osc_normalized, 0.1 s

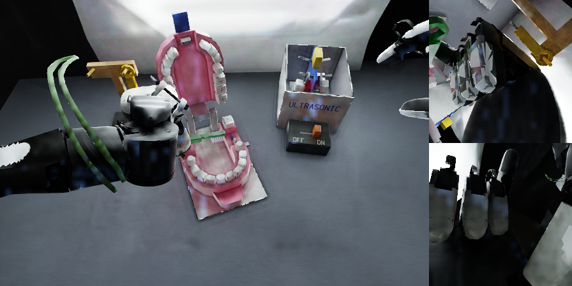R 451 -198 235, -12 87 -47, -65 -43 -62, 54, tips 37 111 71, 39 34 79, 25 72 4, 39 72 -9, 54 69 -26. L 493 133 62, 18 -54 -82, 94 33 -1, 14, tips 32 -89 67, 31 -50 67, 17 -69 6, 32 -69 -7, 46 -70 -20. Camera 180 42 485, 59 3 -81, -1 -100 -5

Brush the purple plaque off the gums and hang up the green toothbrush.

[0.000, 0.000, 0.000, 0.000, 0.000, 0.000, -0.18, 0.000, 0.000, 0.000, 0.000, 0.000, 0.000, 0.000, 0.000, 0.000, 0.000, 0.000, 0.000, 0.000, 0.000, 0.000, 0.014, -0.031, -0.006, 0.001, -0.005, 0.003, 1.00, 0.000, 0.000, 0.000, 0.000, 0.000, 0.000, 0.000, 0.000, 0.000, 0.000, 0.000, 0.000, 0.000, 0.000, 0.000]
